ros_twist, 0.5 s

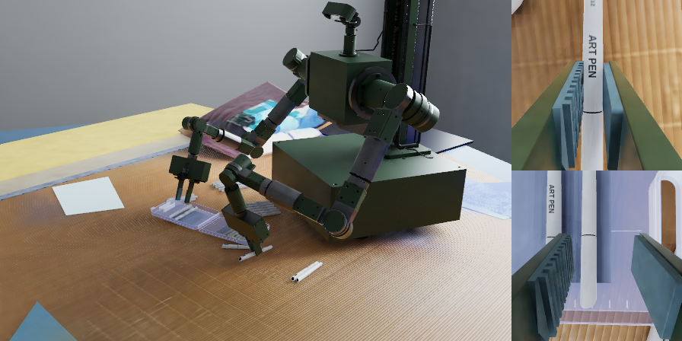R 537 -239 58, 33 26 -91, 62 -78 0, 36. L 409 212 43, -35 -12 -93, -34 94 1, 11. Camera 943 1680 876, -32 -88 -34, -94 34 0

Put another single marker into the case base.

right_twist: {linear: {x: 0.054, y: -0.066, z: 0.139}, angular: {x: 0.00, y: -0.01, z: -0.01}}
right_gripper: {position: 0.086}
left_twist: {linear: {x: 0.010, y: -0.076, z: 0.099}, angular: {x: -0.01, y: 0.00, z: 0.00}}
left_gripper: {position: 0.000}
